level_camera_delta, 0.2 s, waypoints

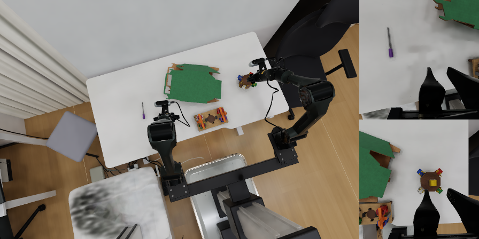R 441 1088 482, -10 94 32, 96 0 28, 46. L -69 1147 254, -1 97 25, 100 -1 10, 38. Camera 1255, 0 98 21, 100 0 0

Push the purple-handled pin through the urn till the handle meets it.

R500500500500500500499 L467505497505499502501
